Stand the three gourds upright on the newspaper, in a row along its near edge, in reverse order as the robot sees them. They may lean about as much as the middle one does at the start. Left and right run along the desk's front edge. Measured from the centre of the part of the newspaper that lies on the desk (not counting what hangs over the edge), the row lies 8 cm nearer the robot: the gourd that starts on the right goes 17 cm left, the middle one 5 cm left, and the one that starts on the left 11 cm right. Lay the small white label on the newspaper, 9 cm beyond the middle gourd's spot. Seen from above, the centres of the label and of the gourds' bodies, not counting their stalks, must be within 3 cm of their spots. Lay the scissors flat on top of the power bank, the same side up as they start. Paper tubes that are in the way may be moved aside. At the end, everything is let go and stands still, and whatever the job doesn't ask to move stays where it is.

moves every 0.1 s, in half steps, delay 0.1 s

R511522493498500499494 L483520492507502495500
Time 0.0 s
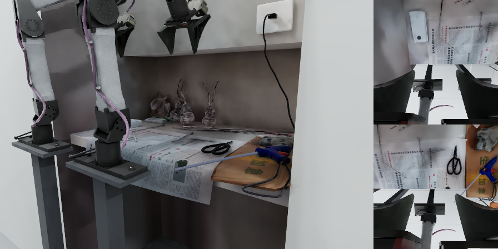C511 R500486460529587538579500439087 L434487511531587537579498439087

R521544486497500500494 L467540481514506488500
R538576474496498499485 L442556467522508482500
R547592466497496498488 L427554457530512475500
R551608461497492498480 L421560458533514475500
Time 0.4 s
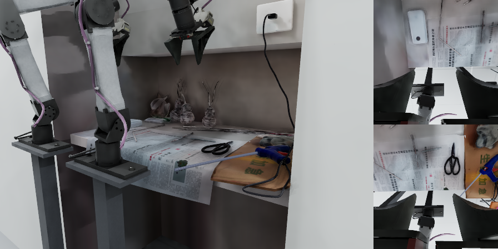C511 R505496458529589535577499437074 L429496508537582543578497438087

R554620461497490498486 L424568460533514478500
R555626459494488498479 L430574462532516479500
R555628459494488498486 L435574463531518481500
R552628470493488502483 L450558470527518486500
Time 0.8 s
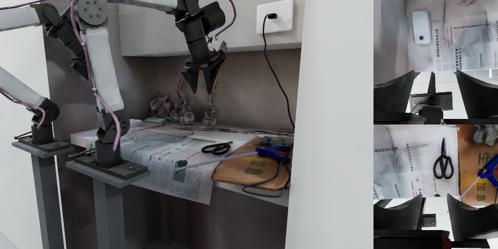C511 R516518451531590532577496436048 L415508501550567555576496435087

R550638479491488508490 L468540472523520487500
R536626493493488512492 L492520484516518492500
R526610503494490513500 L506506489511518496500
R515574510498492509500 L511496496507514498500
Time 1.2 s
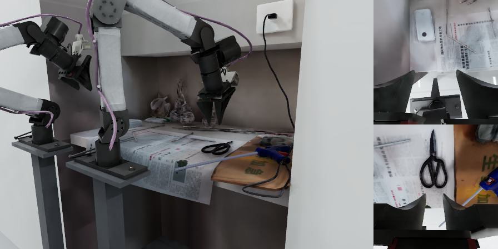C511 R524541448526593527579495439034 L408516498556558559574498433087

R511552512499494507500 L507496501506508499500
R505526509502496504500 L504494501506506499500
R504510508 L503494502506504499500
R502502507 L504496501506504499500
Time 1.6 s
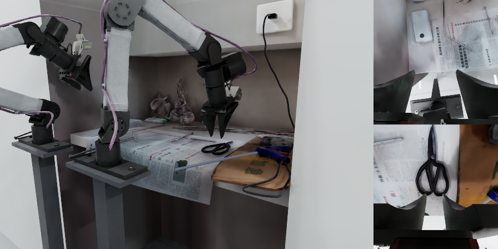C511 R526549448522594525580497440033 L409515497558557558571498430087

R501500508
R501500508
R501500508
R501500506
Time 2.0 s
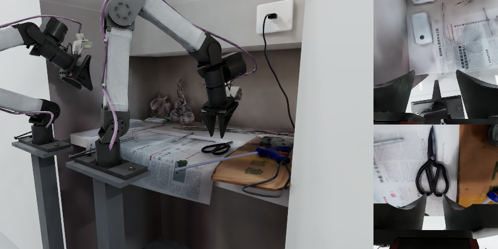C511 R526549448522594526580497440033 L410515497559556558571499429087

R499502504
hold
hold
hold
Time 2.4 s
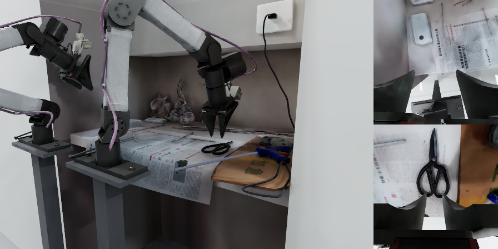C511 R526549449522594527581498441033 L410515497560556558570499429087

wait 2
R505516504499498502500
R507534508498498503500
R507550511497498508500
R504558511495498509500
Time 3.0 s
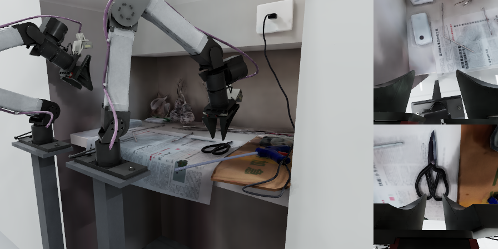C511 R527553450521594527581499441033 L410515497559556558570499429087

R504548511495498506500
R501534511
R499516507
R500506503
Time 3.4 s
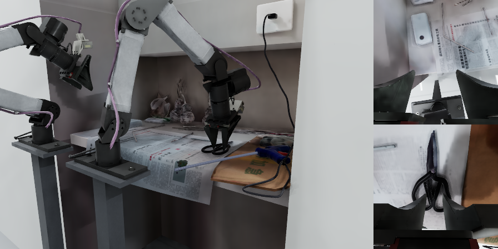C511 R528560451518595526582500442033 L410515497559556558570500429087

R497504500
R497504500
R497504500
R497504500
R497504500
R498504499
R498504499
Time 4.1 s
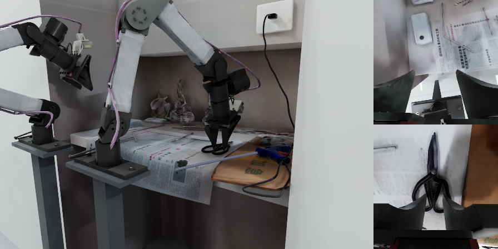C511 R528560452518595526582500443033 L410515497559556558570500429087

R498504499
R498504499
hold
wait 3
R498502499500502503467
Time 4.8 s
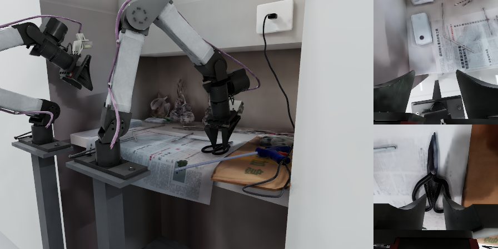C511 R528561452518595526582500443033 L410515497559556558570500429087

R498502499500500503467
R494502501502500504481
R496502502502500504481
R496502502502500504481
R496482502505500497490
R496462502510500487490
R482442516512500484490
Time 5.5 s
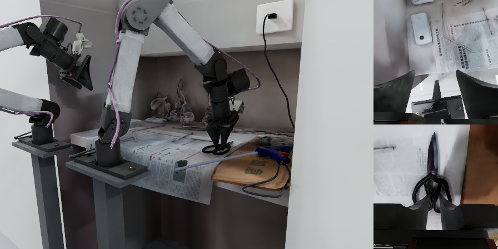C511 R529560451520595525582498442021 L410515497559556558570500429087

R470424532514500483490
R449410567514498486490
R429408586512500492490
R404424602508502499490
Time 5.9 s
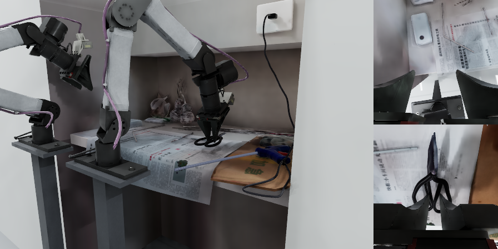C511 R520554458522593529583498445021 L410515497559556558570500429087

R397434610507508501490
R397442620510512497490
R402440627514514496490
R406438632517516495490
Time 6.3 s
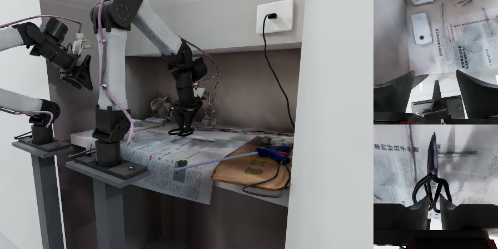C511 R498551475514595528587502450021 L410515497559556558570500429087

R404442633517518498490
R400452633514518501490
R396456632513516503490
R395454636515516504490
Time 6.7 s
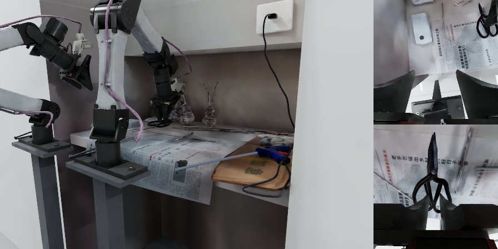C511 R478548495512595530587505450021 L410515497559556558570500429087

R395452639516516505490
R394454640516514505490
R391458641516514505490
R392464639516512505490
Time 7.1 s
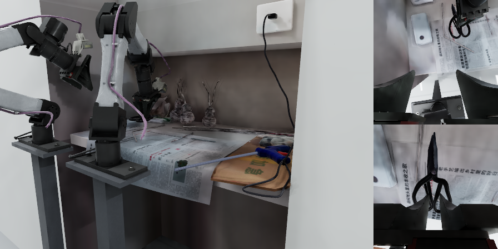C511 R457547515508595530586509450021 L410515497559556558570500429087

R393468635516512505490
R414472615516512505490
R432474599515510504490
R460484573512510502490
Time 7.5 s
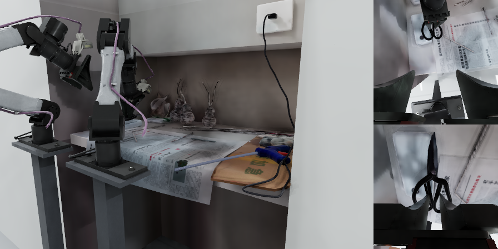C511 R437550533505595531585512449021 L410515497559556558570500429087

R478492559510508500490
R492500539508508499490
R498500532507506498490
R502484527510504497490
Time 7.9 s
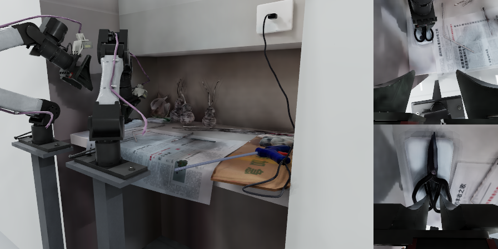C511 R432555539504596529583513446021 L410515497559556558570500429087

R503478525510502497490
R505478522510502497490
R505478522510502497490
R504478521510502497490
R505478522510502497490
R504478521510502497490
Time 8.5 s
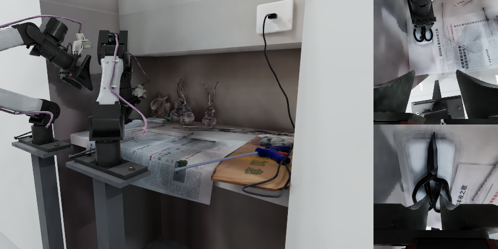C511 R432556540505595530583513446021 L410515497559556558570500429087

R503480515507502498490
R503482510
R502486504
R501494498
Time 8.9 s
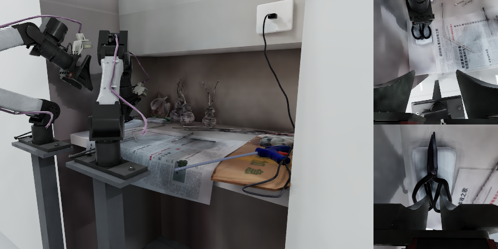C511 R433554543506594533583514445021 L410515497559556558570500429087

R500496497
R500496497
R500496497
hold
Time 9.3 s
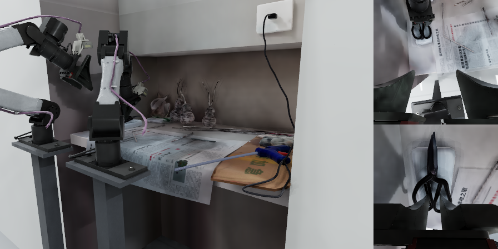C511 R433554542506594533583514445021 L410515497559556558570500429087

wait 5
R500498500500500500514
R500496500500500500514
R500496500500500500512
hold
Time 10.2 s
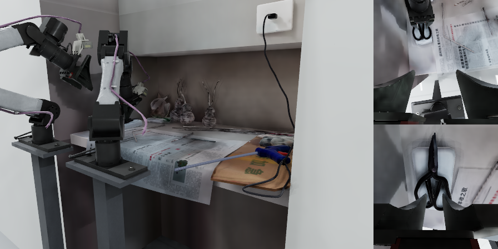C511 R433554542506594533583514445033 L410515497559556558570500429087

hold
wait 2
R498480496
R497464490
R503446480
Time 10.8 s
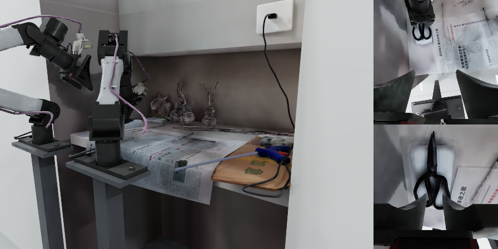C511 R433554541506595531583512445033 L410515497559556558570500429087

R511426476507502498500
R538416459509506495500
R565426437506512489500
R604462414502516484508
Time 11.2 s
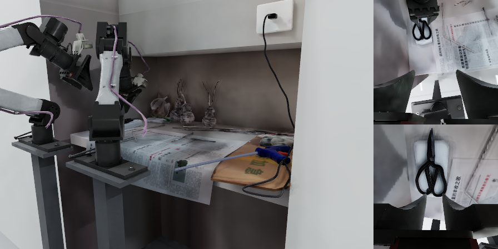C511 R434542537507594534582514445033 L410515497559556558570500429087

R640490407501520480508
R662508399497522478511
R665512396499518476507
R660512395499516476509
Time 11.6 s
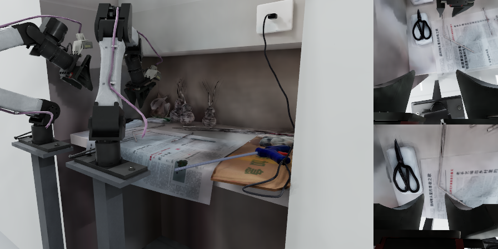C511 R455537524518591537576511435045 L410515497559556558570500429087

R655512391499514476506
R653512391497514475509
R649514389496512476506
R649516389495512478509
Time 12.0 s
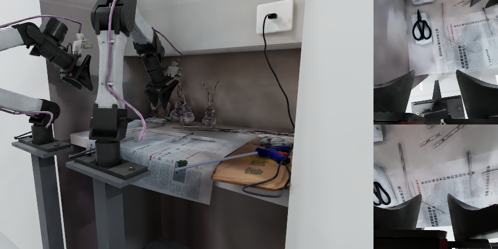C511 R480535509533587538568507427056 L410515497559556558570500429087

R648518388495510478506
R644520387492510478509
R638520387492508481506
R637522392494508482509
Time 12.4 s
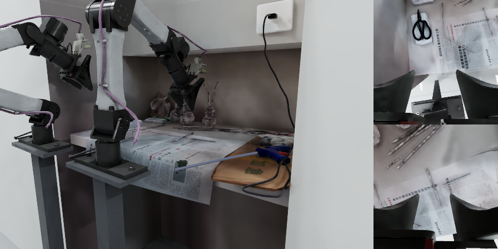C511 R507534493548580536558502419067 L410515497559556558570500429087

R635524398495506483506
R634530412495502483507
R632536426498500483505
R636556454500496484500
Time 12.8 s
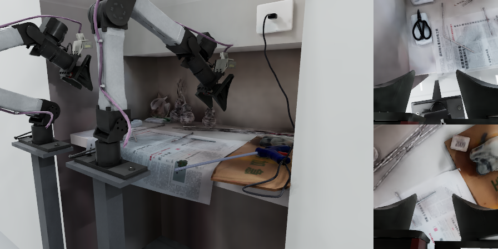C511 R534531478564569533548498412076 L410515497559556558570500429087

R637574476498492486500
R623576503500490487500
R616560521503490487500
R598548531502492494500
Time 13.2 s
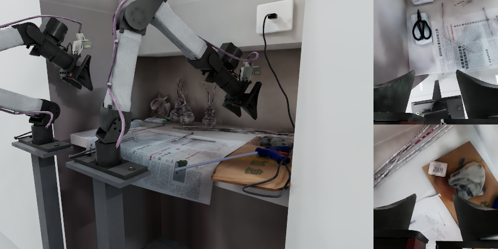C511 R558539475573560533545495411078 L410515497559556558570500429087

R584548529499496502500
R561548523497500508500
R543548516494502511500
R525540507495502509500
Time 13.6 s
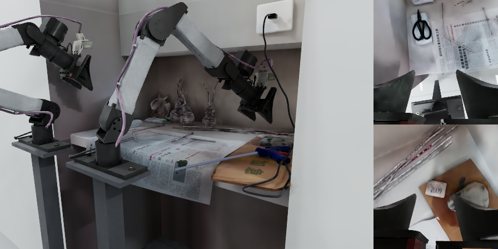C511 R572543480573559534545495411078 L410515497559556558570500429087

R514530501498500506500
R505526497
R504526495
R502528494
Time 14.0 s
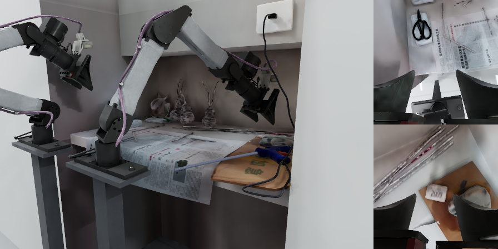C511 R574544481573560533545494411078 L410515497559556558570500429087

R502528494
R501526496
R501516496
R501506498
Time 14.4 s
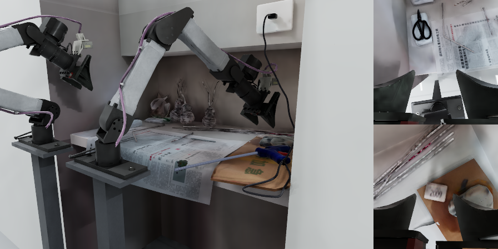C511 R574547481572562532545494411078 L410515497559556558570500429087

hold
hold
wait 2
R503506500494502511500
R506512499488506521500
